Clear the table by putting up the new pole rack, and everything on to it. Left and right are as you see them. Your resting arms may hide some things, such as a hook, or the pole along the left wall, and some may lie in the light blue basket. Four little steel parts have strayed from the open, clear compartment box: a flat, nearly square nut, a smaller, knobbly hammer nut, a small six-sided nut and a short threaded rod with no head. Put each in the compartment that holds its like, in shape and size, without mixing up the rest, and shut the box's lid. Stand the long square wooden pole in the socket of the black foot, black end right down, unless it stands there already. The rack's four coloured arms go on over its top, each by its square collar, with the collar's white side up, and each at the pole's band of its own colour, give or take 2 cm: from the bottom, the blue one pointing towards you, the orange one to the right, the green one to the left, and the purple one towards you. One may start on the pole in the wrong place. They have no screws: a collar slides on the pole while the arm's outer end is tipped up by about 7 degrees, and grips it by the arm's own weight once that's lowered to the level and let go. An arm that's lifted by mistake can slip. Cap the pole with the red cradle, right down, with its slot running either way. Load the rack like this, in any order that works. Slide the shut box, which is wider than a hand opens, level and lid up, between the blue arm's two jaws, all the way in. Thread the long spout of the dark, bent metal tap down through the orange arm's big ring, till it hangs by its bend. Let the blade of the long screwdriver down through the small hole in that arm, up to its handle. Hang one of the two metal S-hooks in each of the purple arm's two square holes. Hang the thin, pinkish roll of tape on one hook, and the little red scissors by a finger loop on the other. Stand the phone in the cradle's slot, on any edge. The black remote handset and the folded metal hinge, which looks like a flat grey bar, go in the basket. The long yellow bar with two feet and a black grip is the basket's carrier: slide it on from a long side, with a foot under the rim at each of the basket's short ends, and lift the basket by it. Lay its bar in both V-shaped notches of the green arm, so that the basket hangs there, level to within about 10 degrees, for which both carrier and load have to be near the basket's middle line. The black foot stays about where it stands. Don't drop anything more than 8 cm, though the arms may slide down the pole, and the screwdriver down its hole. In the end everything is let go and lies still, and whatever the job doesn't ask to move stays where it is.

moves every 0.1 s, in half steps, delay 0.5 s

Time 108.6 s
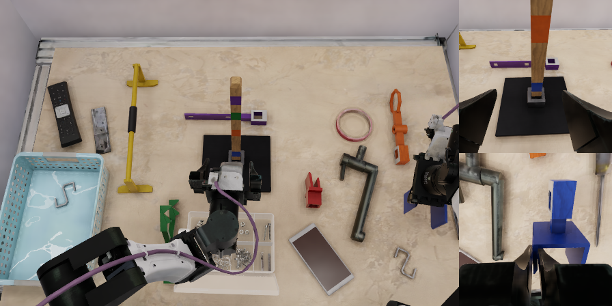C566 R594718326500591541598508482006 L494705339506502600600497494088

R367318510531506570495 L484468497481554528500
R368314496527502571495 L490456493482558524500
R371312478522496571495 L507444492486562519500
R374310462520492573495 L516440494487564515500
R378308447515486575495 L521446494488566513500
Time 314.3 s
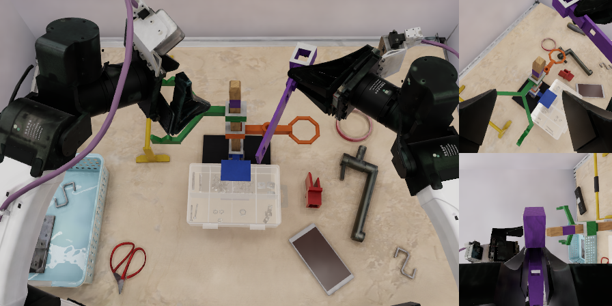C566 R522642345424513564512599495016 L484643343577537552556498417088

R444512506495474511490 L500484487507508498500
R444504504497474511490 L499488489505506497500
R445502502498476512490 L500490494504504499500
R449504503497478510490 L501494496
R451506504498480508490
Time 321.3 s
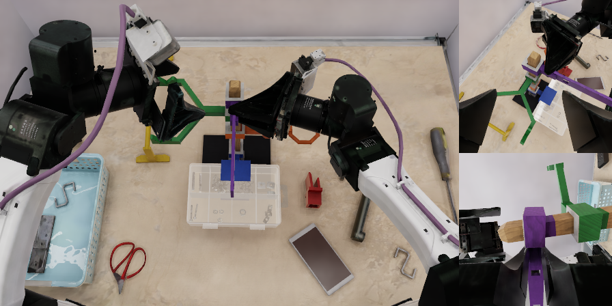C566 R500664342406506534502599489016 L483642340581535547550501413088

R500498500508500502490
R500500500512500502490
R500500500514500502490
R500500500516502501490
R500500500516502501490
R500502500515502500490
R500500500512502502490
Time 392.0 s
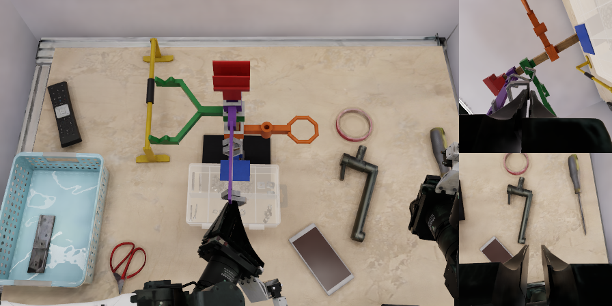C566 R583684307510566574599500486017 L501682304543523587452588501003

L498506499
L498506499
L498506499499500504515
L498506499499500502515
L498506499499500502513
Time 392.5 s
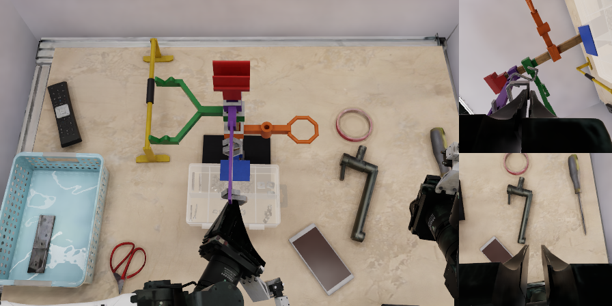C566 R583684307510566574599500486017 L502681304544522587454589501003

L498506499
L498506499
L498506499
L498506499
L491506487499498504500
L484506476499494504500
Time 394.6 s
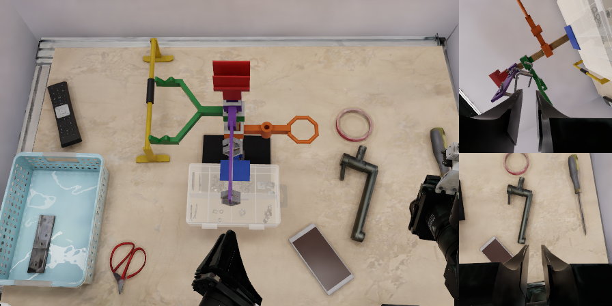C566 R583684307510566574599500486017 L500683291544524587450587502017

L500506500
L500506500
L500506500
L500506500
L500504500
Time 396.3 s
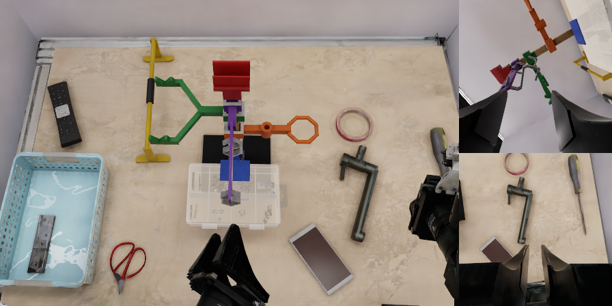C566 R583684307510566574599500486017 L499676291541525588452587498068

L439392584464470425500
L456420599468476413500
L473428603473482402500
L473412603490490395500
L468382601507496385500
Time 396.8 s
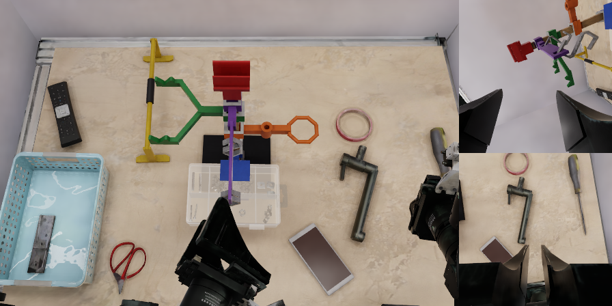C566 R583684307510566574599500486017 L492644294536526590474595483072

L445348586528500387500
L429324571543502392500
L417320554556504404500
L414328549561506416500
L418372571554502431500
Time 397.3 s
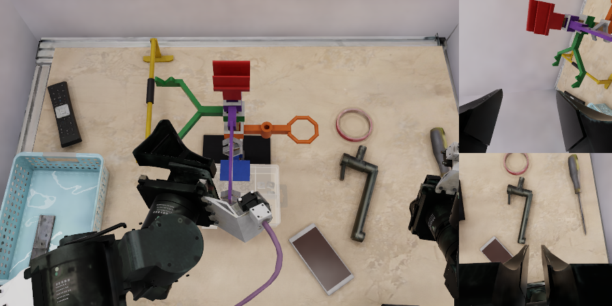C566 R583684307510566574599500486017 L480631317526521594528592472072

L421410595544500442500
L453490624516500459500
L486554644494504471500
L513610650473510479500
L517638645463510483500
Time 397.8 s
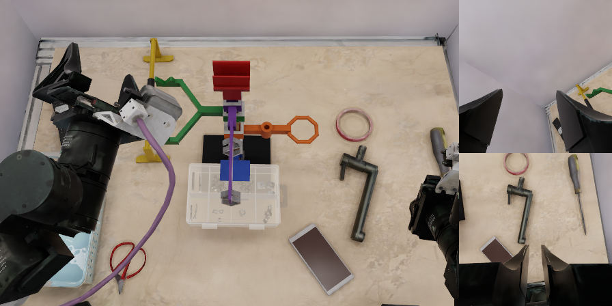C566 R583684307510566574599500486017 L456604331514481597574567502072

L501646630461506482500
L486650617460502480500
L475656605459500477500
L466662600457496475500
L456672591456494472500
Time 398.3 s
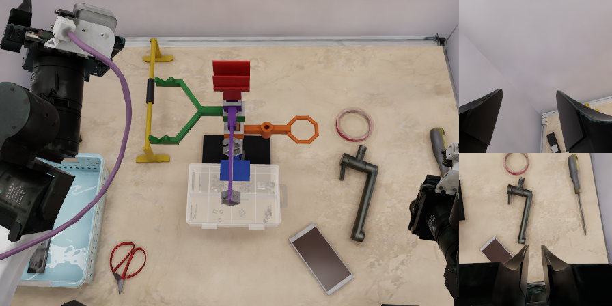C566 R583684307510566574599500486017 L445612356500482598584554510072

L452676584455492470500
L446680569456490466500
L440680559457488464500
L436680546457484462500
L432680538459482463500
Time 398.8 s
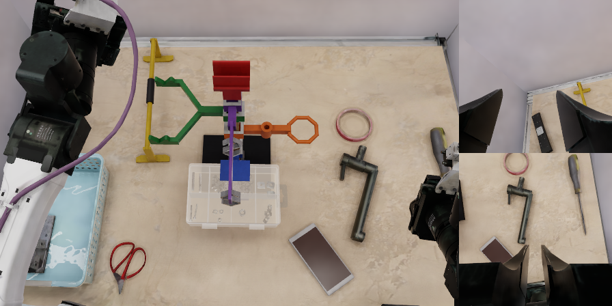C566 R583684307510566574599500486017 L435640376491507599588546505072

L430682525460480461500
L427686514458478458500
L427686501459476456500
L425684492461472455500
L431678479463470456500
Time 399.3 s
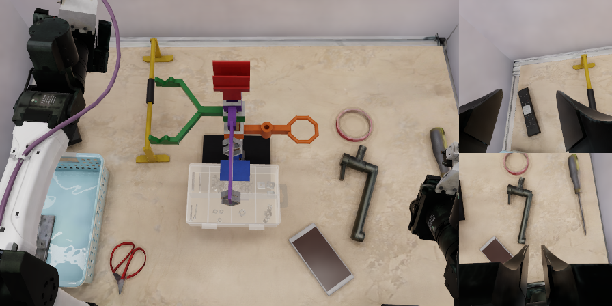C566 R583684307510566574599500486017 L420671386481535592594533507072

L435672472465470456500
L447648467470474462500
L457626468473476465500
L475594474481484471500
L487570481486488477500
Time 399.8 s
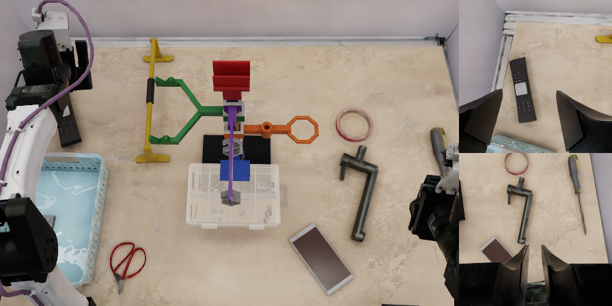C566 R583684307510566574599500486017 L402704387474560575596517520072

L501544490493494483500
L507532496493498488500
L511526497495500488500
L511524497495502490500
L511522499497502491500
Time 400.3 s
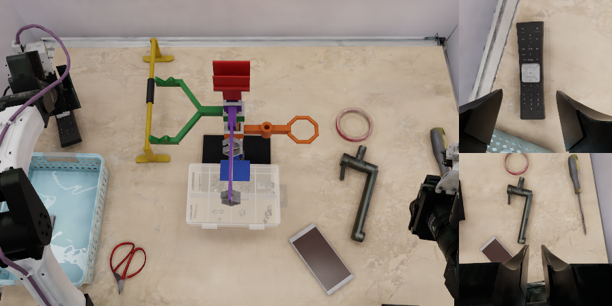C566 R583684307510566574599500486017 L391724381473575560594506534072

L509522498497502491500
L507520498497502491500
L505514497498500493500
L501506498
hold
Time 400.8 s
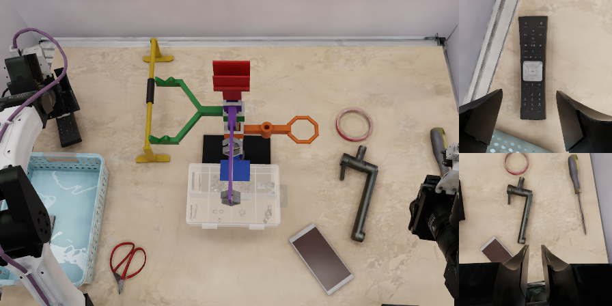C566 R583684307510566574599500486017 L391725380473576560593505536072

hold
hold
hold
hold
hold
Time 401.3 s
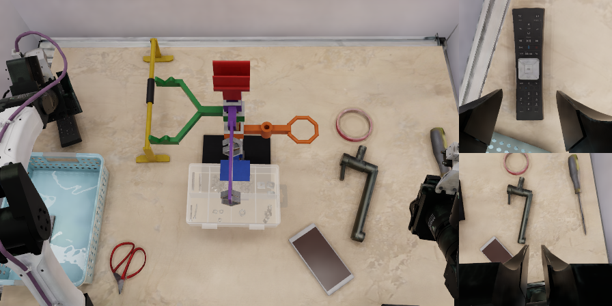C566 R583684307510566574599500486017 L392728380477578558594501535072

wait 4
L498506508
L495514515
L490536526504500501500
L484556539
L480562544503498503500
L480558544
L485534543506500502500
L484510545510500503500
L485490542511500503500
L491490531510500503500
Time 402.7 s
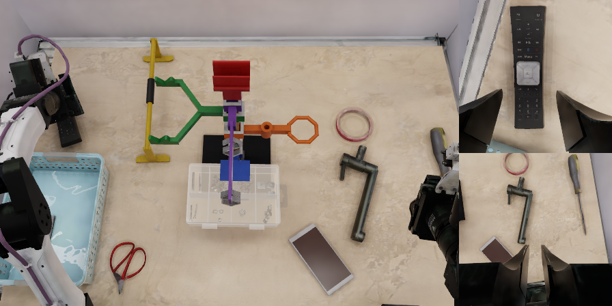C566 R583684307510566574599500486017 L391737382477579556593501536072

L493490523508500502500
L493488523508500502500
L494488521508500502500
L494488521508500502500
L494488519508500502500
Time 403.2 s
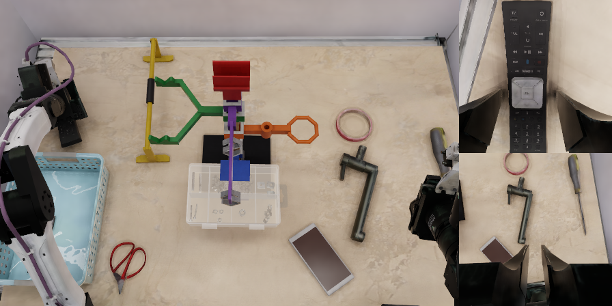C566 R583684307510566574599500486017 L389744385477580555593501536072

L495490515
L497494510
hold
hold
hold
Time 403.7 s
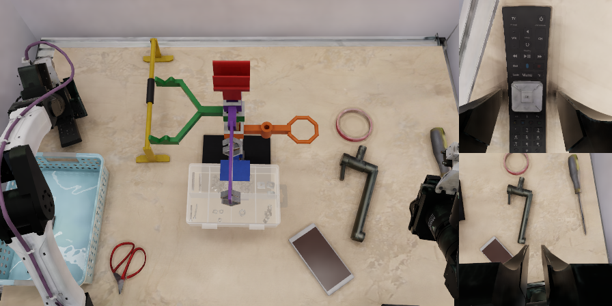C566 R583684307510566574599500486017 L389743386477579557593501536072

hold
hold
L501500498498500501460
L501500498498500501460
L501502498498500501460
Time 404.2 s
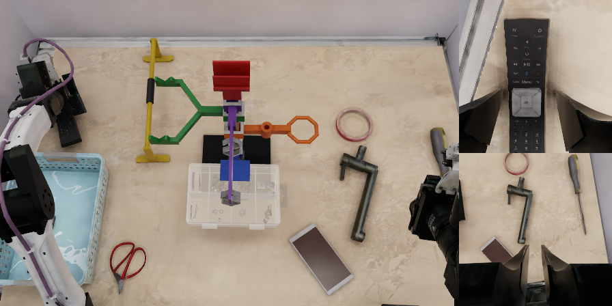C566 R583684307510566574599500486017 L388742388476577559593501536072

L501502496498500499460
L501500496498500499460
L501500496498500499460
hold
hold
hold
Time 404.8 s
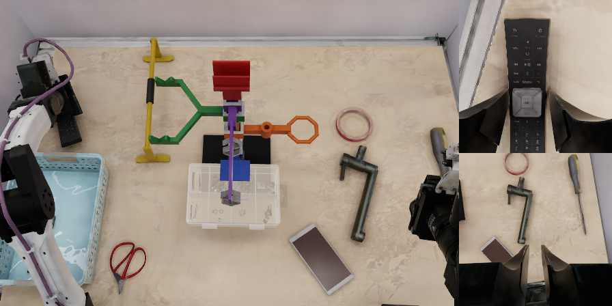C566 R583684307510566574599500486017 L388742388476577559593501536052

hold
L502492492496500499490
L503482489494500498490
L505452483492502498490
L506424479494504498490
L507376471498508499490
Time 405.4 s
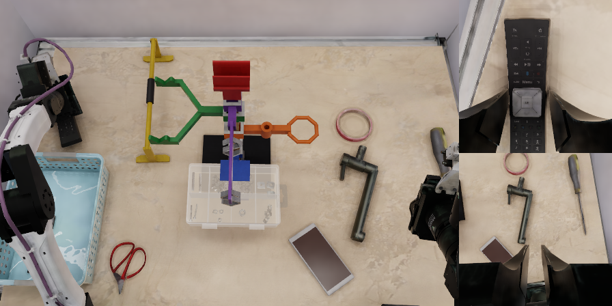C566 R583684307510566574599500486017 L388742388476578559593501536052

L507332464504512501490
L509302436511520503490
L509286413520528504490
L521326373520534504490
L532388338514538502490
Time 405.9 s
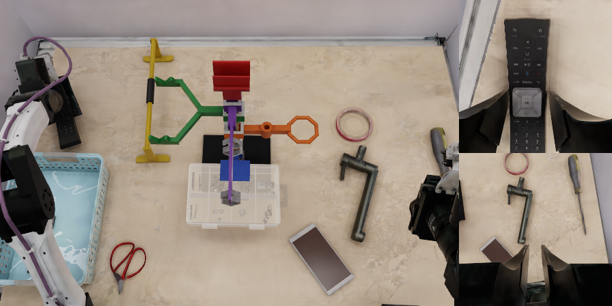C566 R583684307510566574599500486017 L389741384478583551593502536052

L548460320506540502490
L558498321502542499490
L563514337506540500490
L563516352513540500490
L560514378514534502490
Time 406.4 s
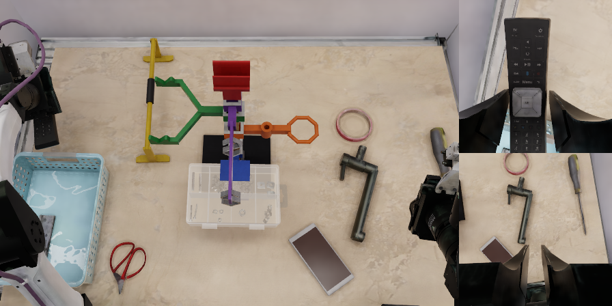C566 R583684307510566574599500486017 L390710367483579559597502525052

L553514401515530500490
L540510437514524502490
L530512455511518499490
L521510477509512498490
L517506491507510498490
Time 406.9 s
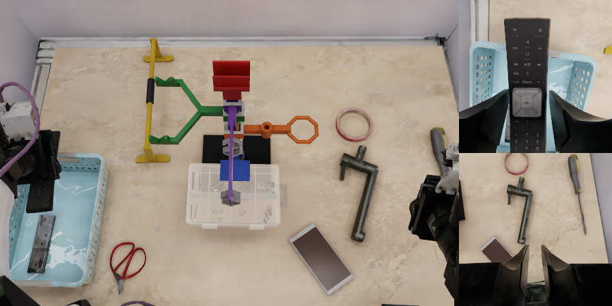C566 R583684307510566574599500486017 L400714331495581558600501508052

L513504498507508498490
L513502500507508498490
L513502500507508498490
L513502500507508498490
L510500501506506500490
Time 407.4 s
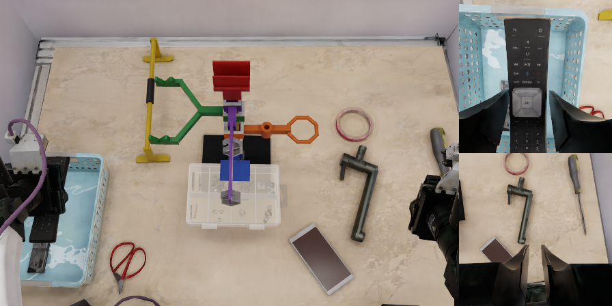C566 R583684307510566574599500486017 L403716322498579561600502501052

L505496506506504500490
L500494508
L498496508
L496498505
hold
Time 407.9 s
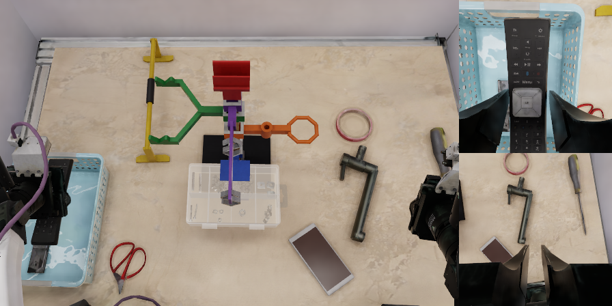C566 R583684307510566574599500486017 L405717321501579562600500498052

hold
hold
hold
L497512503
L495524509
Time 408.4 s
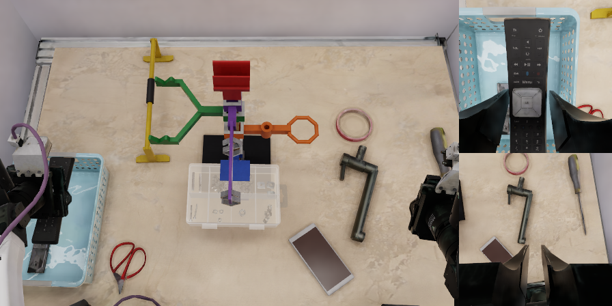C566 R583684307510566574599500486017 L405716322502577564600501497052

L495546511498498499490
L497566511494498498490
L498572508
L498566508
L495554509
L495548511
L495544511
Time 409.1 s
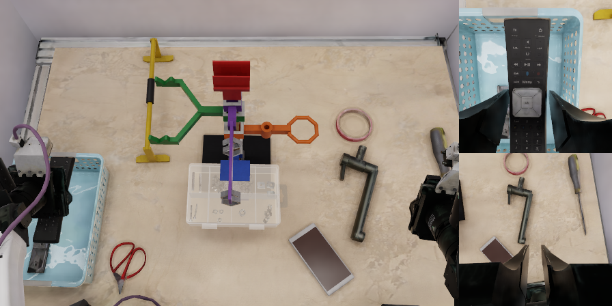C566 R583684307510566574599500486017 L405721322502577563600500497052

L495544509
L498544508
L498544508
L499542504499498502490
L500538500498498501490
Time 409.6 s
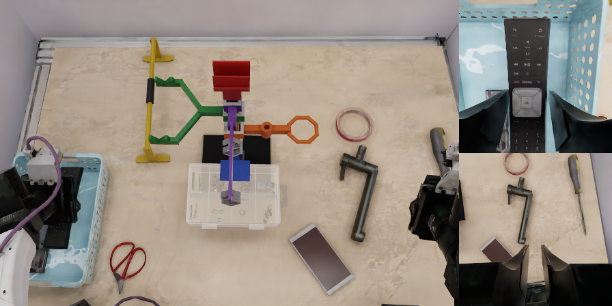C566 R583684307510566574599500486017 L405732322502579562600499497052

L500526500
L498514501
L498508501
L498508499
L499508498
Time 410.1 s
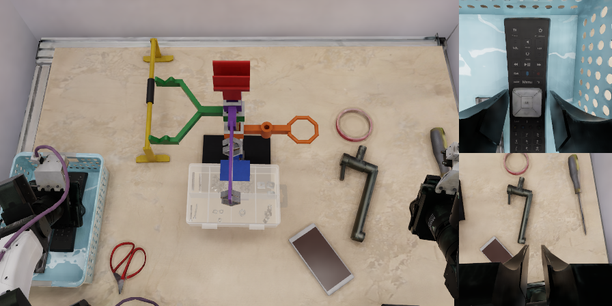C566 R583684307510566574599500486017 L405741322503579562600499497052

L499510496
L499508496
L499506496
L499506496
L501506496
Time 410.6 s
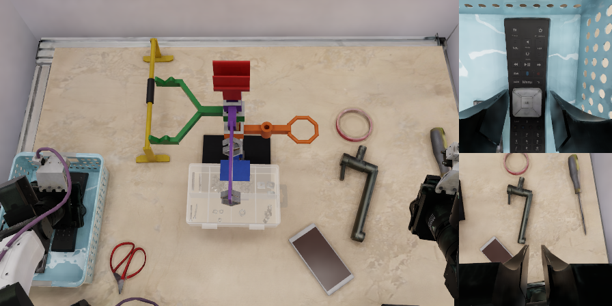C566 R583684307510566574599500486017 L405741322502578563600500497052

L502506494
L502504494
L502504494
L502504494
L504504495497500497514
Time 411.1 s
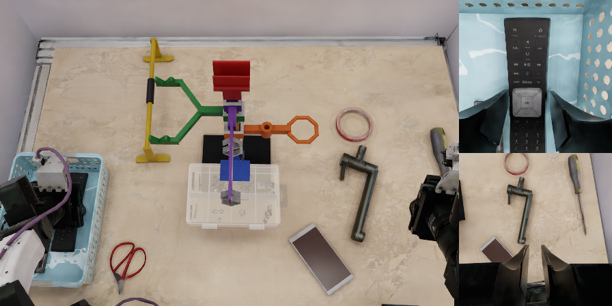C566 R583684307510566574599500486017 L404742322501578562600501497052

L504504495497500497512
L504504495497500497512
L503502497
hold
hold
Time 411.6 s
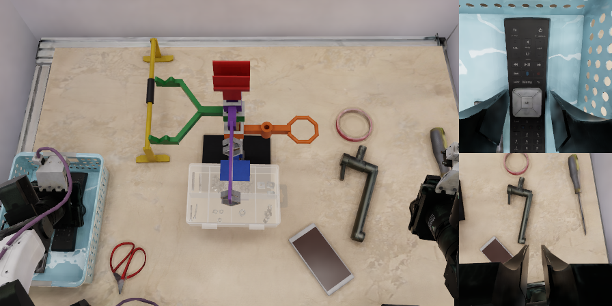C566 R583684307510566574599500486017 L404742323501578562600501498052

hold
L504488493496500499500
L508478486493500496500
L507444485493500496500
L505408491
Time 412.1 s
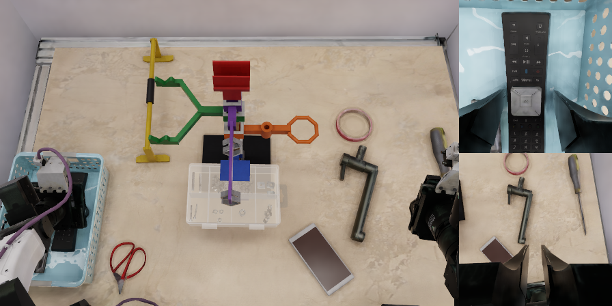C566 R583684307510566574599500486017 L405743322501579561600500498064

L499378504
L498368506506502502500
L498392506506502502500
L501418502506502502500
L504454499
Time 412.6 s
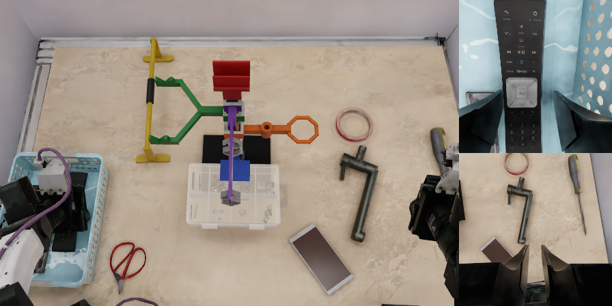C566 R583684307510566574599500486017 L406739319503582556600497499064

L502470499
L501476502
L498476508506502502500
L498474512507502504500
L497472511509502505500
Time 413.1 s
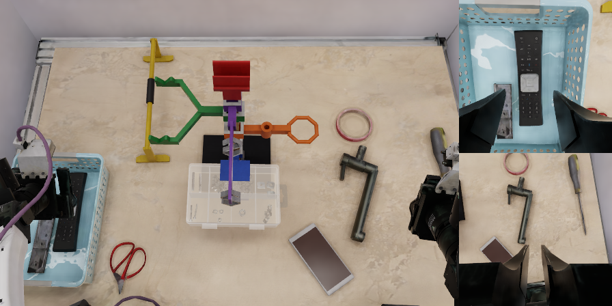C566 R583684307510566574599500486017 L405721321502580560600499498064

L497474511507502504500
L498482508506502502500
L499492504
hold
L502504499
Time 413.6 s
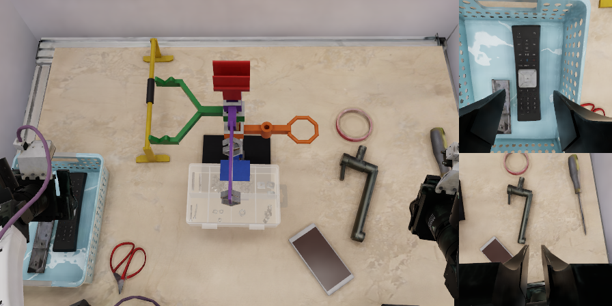C566 R583684307510566574599500486017 L405721321502581559600499498064

L504504499
L502504499
hold
hold
hold
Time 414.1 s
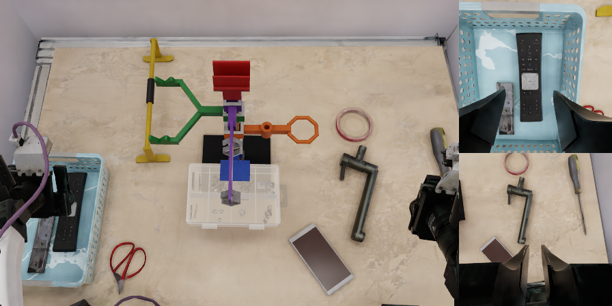C566 R583684307510566574599500486017 L404718322501579561600500498064

hold
hold
hold
R498502514498496499509
R493504529497490497509
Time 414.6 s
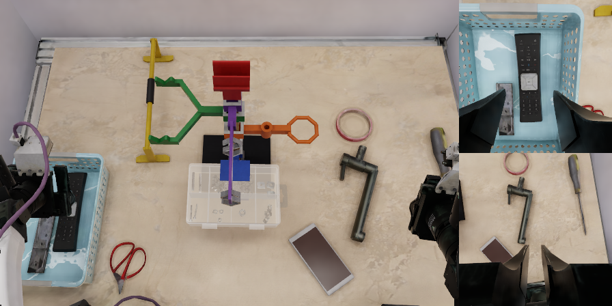C566 R583684307510566574599500486017 L405718322502579561600500497064

R487514563493480496507
R483522593492472493500
R473542625488460492500
R465554646490452491500
R459568657492448493500
R454576662493446494500
R451576663497448495500
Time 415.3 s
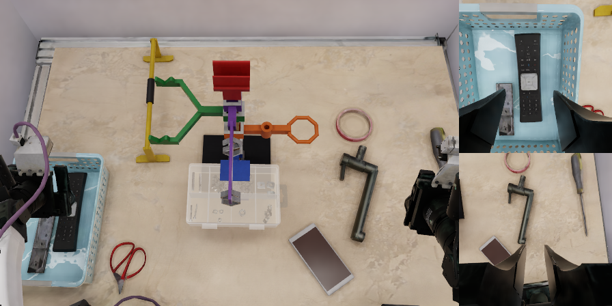C566 R582687312507571570600498491026 L405718322502579561600500497064

R451578665497450497500
R454580660499456498500
R457582652498460499500
R463572629500468500500
R467560609502474501500
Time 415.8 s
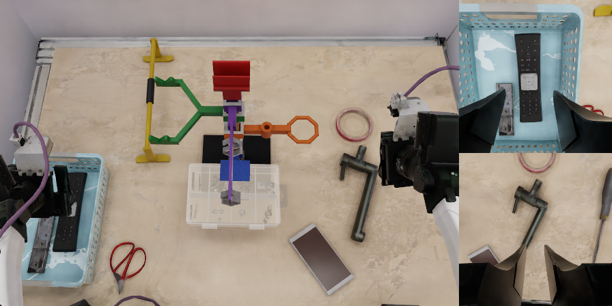C566 R577708337493583555598497517026 L405718322502579561600500497064

R473540577504480501500
R476526553504484501500
R480508532504488501500
R484496520504490501500
R485492514504492501500
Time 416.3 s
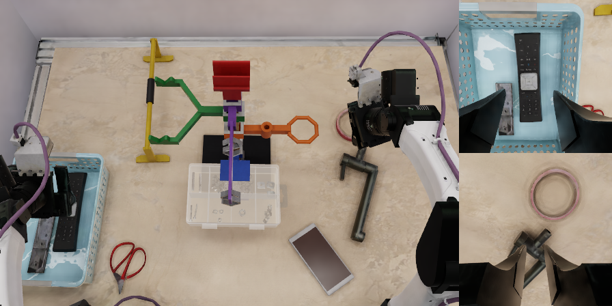C566 R572728363483588545593499536026 L405718322502579561600499497064

R484492510504494501500
R485494508503494503500
R486496506501494502500
R488496507501494502500
R492498506
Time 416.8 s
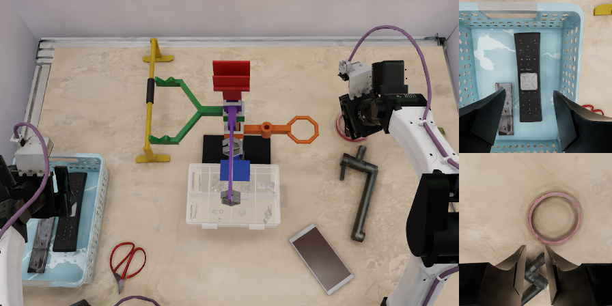C566 R571732369482587545592499539026 L405718322502579561600499497064

R496502501
R499504498
R501504496
hold
hold
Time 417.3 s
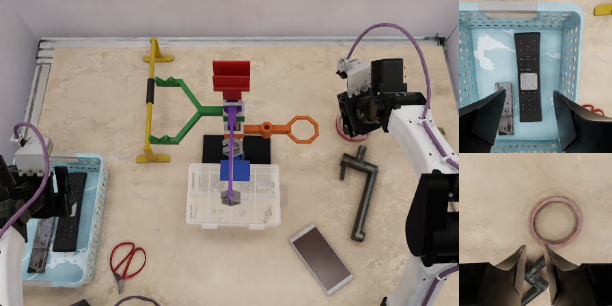C566 R569731370479586546591499542026 L405718322502579561600499497064

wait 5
R499510504
R497518510502502499500
R493534517
R488544526
R486552527502502501500
R489558524
R494548519
R497534518502504499500
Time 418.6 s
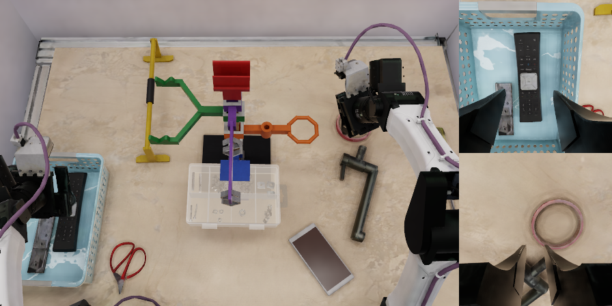C566 R569733371479587545591500542026 L405718322502579561600499497064

R498516514
R497508510
R500504508
R502500507504504499500
R502500507504506499500
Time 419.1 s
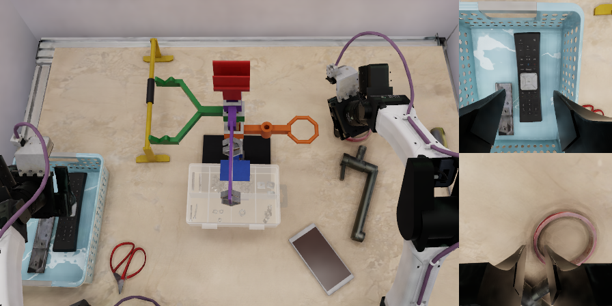C566 R567743373478587544590501544026 L405718322502579561600499497064

R503502505
R503502503
R502504499
R501502496
hold
